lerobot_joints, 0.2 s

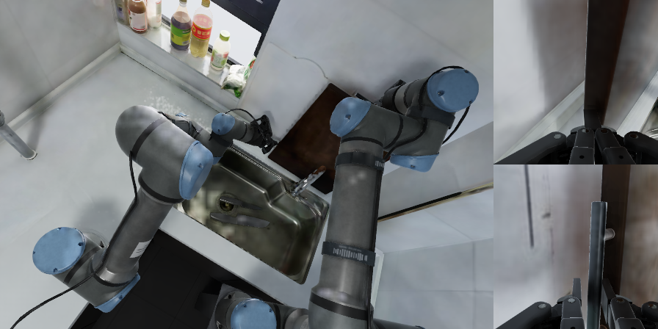R joints -81 -90 -76 -68 79 103, 635 -362 720, 59 -10 -80, -79 11 -60, 19. L joints -103 -131 -100 12 50 27, 653 -190 313, 42 -76 -50, -87 -49 0, 0. Camera 4 0 1210, 48 -11 -87, 31 -91 28
{"right_j1.pos": -81.5, "right_j2.pos": -90.1, "right_j3.pos": -76.5, "right_j4.pos": -67.9, "right_j5.pos": 79.4, "right_j6.pos": 102.9, "right_grip.pos": 22, "left_j1.pos": -103.4, "left_j2.pos": -131.2, "left_j3.pos": -100.3, "left_j4.pos": 11.6, "left_j5.pos": 50.2, "left_j6.pos": 27.2, "left_grip.pos": 0}

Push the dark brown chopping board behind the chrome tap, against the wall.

{"right_j1.pos": -83.3, "right_j2.pos": -90.1, "right_j3.pos": -76.5, "right_j4.pos": -67.5, "right_j5.pos": 80.4, "right_j6.pos": 101.3, "right_grip.pos": 21, "left_j1.pos": -104.9, "left_j2.pos": -131.9, "left_j3.pos": -99.1, "left_j4.pos": 11.9, "left_j5.pos": 51.3, "left_j6.pos": 25.9, "left_grip.pos": 0}
